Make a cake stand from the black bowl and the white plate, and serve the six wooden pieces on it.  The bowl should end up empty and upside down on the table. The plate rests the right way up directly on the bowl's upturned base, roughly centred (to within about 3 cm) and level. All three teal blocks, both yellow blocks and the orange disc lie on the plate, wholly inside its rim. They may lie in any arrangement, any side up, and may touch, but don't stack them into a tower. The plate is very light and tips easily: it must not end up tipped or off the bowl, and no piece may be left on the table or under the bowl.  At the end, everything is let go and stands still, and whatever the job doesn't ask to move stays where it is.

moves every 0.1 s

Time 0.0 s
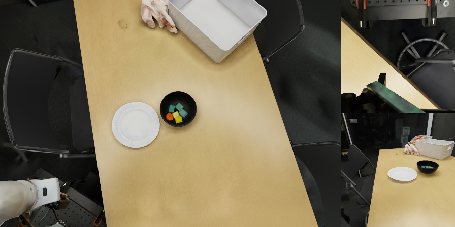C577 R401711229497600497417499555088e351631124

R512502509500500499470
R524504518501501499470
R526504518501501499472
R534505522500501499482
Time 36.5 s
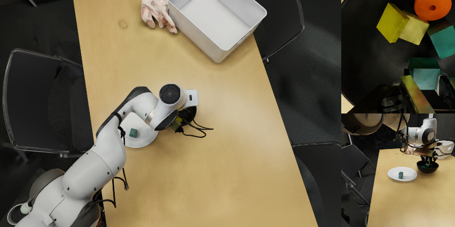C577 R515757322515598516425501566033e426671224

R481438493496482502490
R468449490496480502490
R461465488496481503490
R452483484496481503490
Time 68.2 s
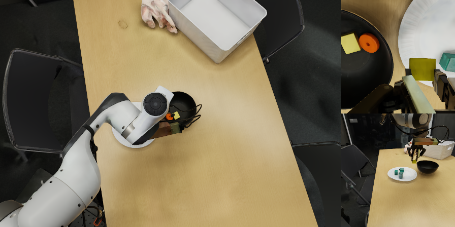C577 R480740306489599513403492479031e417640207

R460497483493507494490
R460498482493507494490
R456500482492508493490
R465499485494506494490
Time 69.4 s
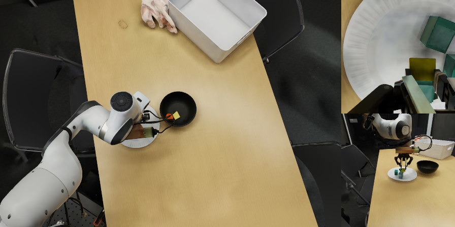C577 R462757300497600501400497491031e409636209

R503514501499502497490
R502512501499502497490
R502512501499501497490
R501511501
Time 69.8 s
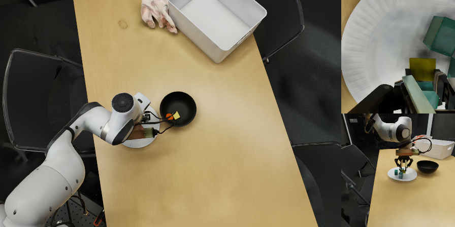C577 R463760300498600501400498491031e410638210

R501511500
R501511500
R501509500
R501506500499502498490
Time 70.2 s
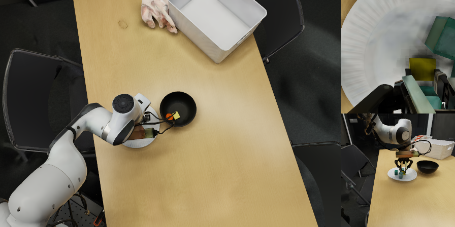C577 R463763300498600500400498491031e410639211

R501504500499502498490
R502502501499502498490
R502501501499502498490
R502501501499502498490
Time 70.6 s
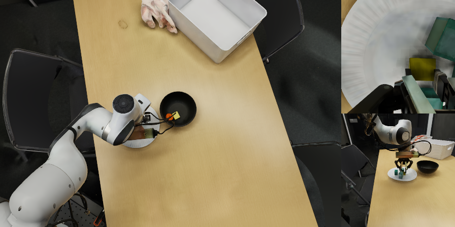C577 R463763300498600500400498492031e410639211

hold
hold
hold
hold
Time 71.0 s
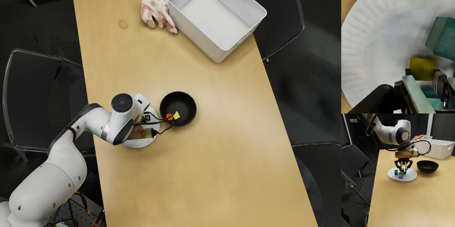C577 R463764300499600499400499493031e410639211

hold
hold
R501499501500500500517
R501499501500499500517
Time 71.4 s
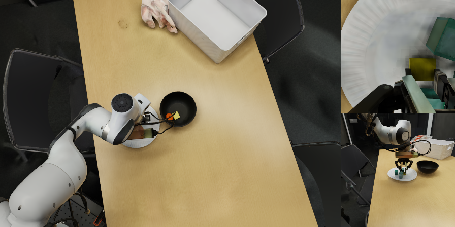C577 R463764300499600499400499493034e410639211

R500499501500499500517
R500499501500499500510
R499486501500500500500
R499473500
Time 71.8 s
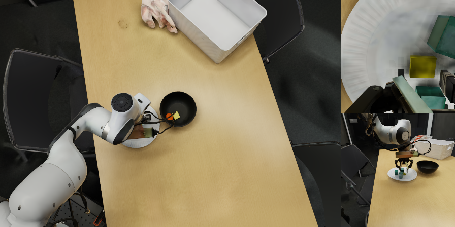C577 R463763301500600500400500493048e410639211

R499460499501509500500
R497451496500516500500
R498448494500522501500
R499451493500525501500
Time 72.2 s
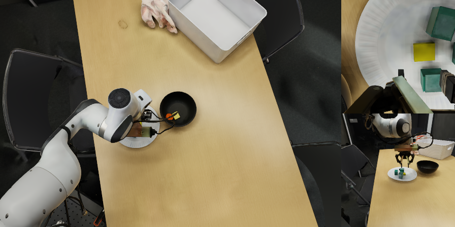C577 R466751303503600501400503507048e408636209

R507462495501526502500
R514472497501527502500
R523484499501527503500
R530492502501527503500
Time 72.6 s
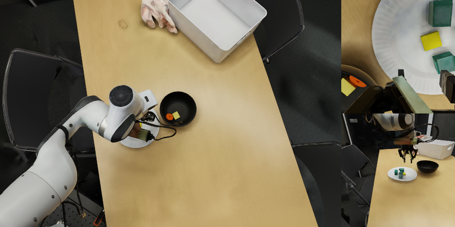C577 R472743302505600502406504533048e407635208

R535498506501527503500
R538503510501527503500
R539505513501527503500
R539505514502527503500
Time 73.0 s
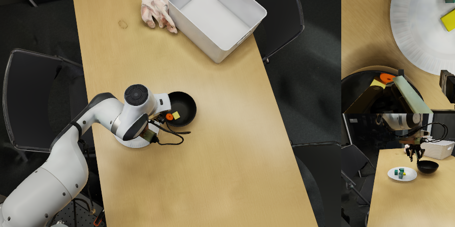C577 R485742303507600503418504557048e411640211

R540503515502527503500
R539502514502526503500
R527501512501519504500
R524502511501517504500
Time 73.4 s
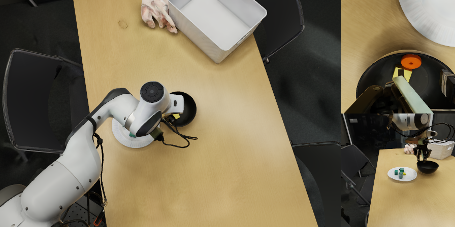C577 R497743306508600503433503574048e416647216

R521502510501516504500
R521501509502515504500
R516501507502512504500
R514501506502511504500
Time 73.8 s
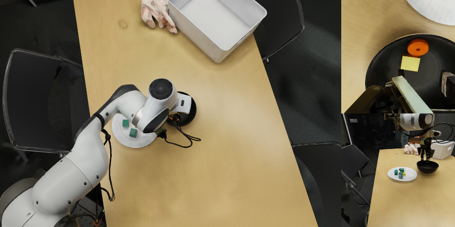C577 R504743308509600503444503583048e419653219

R511501505501510504500
R509501504501509504500
R508501503501508504500
R508501503501507504500
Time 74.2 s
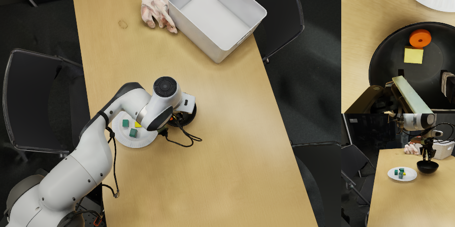C577 R507743309510600502450503587048e421658221

R507501502502507504500
R507501502502507504500
R504501500502505504500
R502501499501504505500
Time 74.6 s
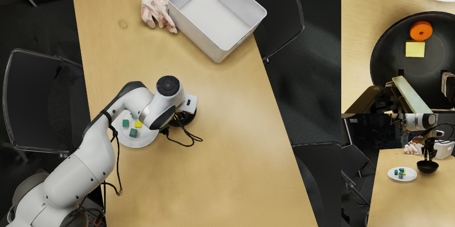C577 R510743310510599502454503589048e422661222

R499501499501502505500
R498500499501502505500
R497501499501502505500
R497501498501502505500
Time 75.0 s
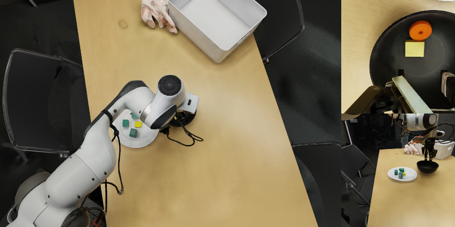C577 R510744310509600502456502590048e423662222

R498500498501501504500
hold
hold
hold
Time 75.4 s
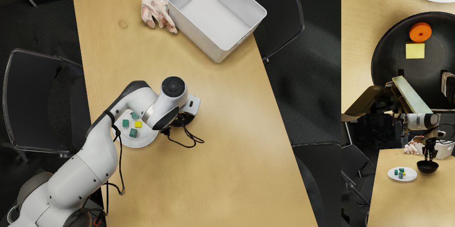C577 R510743310506600502457500590048e424663222

R498500501
hold
hold
hold
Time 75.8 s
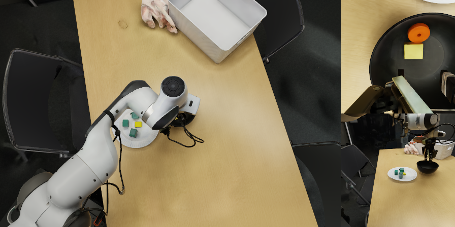C577 R510744310506600503457500590048e424663222

hold
hold
hold
hold
